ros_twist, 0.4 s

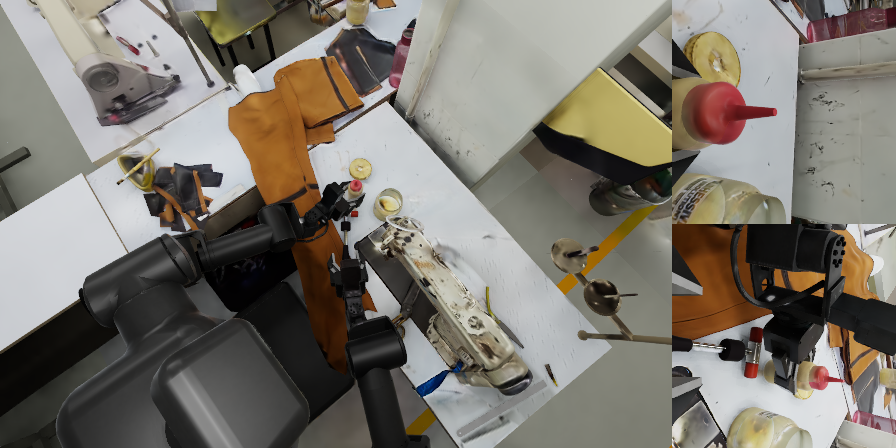R 332 113 116, 41 71 -57, 87 -49 1, 61. L 495 269 60, 92 10 -38, 10 -99 0, 46. Camera 213 -2 1038, 16 22 -96, 80 -60 0

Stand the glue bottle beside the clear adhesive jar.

right_twist: {linear: {x: -0.001, y: -0.001, z: 0.001}, angular: {x: 0.00, y: 0.00, z: 0.00}}
right_gripper: {position: 0.062}
left_twist: {linear: {x: -0.001, y: -0.001, z: -0.001}, angular: {x: 0.00, y: 0.00, z: 0.00}}
left_gripper: {position: 0.000}
